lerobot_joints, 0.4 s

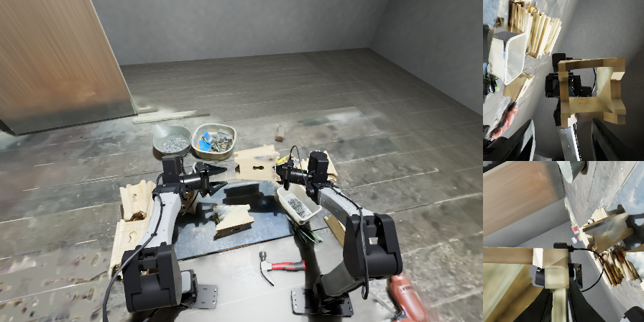R joints 6 91 56 15 -66 95, 377 -36 254, 28 95 -13, -42 0 -91, 11. L joints 10 75 56 -17 73 -77, 327 128 273, 41 -90 -18, 42 1 91, 53. Camera -121 55 862, 67 1 -75, 4 -100 2
{"right_j1.pos": 6.1, "right_j2.pos": 91.3, "right_j3.pos": 56.4, "right_j4.pos": 15.3, "right_j5.pos": -66.2, "right_j6.pos": 95.3, "right_grip.pos": 12, "left_j1.pos": 10.4, "left_j2.pos": 75.4, "left_j3.pos": 55.6, "left_j4.pos": -17.3, "left_j5.pos": 72.7, "left_j6.pos": -77.0, "left_grip.pos": 53}

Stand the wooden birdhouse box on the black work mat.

{"right_j1.pos": 6.1, "right_j2.pos": 91.3, "right_j3.pos": 56.4, "right_j4.pos": 14.9, "right_j5.pos": -66.2, "right_j6.pos": 95.3, "right_grip.pos": 0, "left_j1.pos": 3.2, "left_j2.pos": 80.6, "left_j3.pos": 60.8, "left_j4.pos": -15.4, "left_j5.pos": 63.9, "left_j6.pos": -82.1, "left_grip.pos": 53}
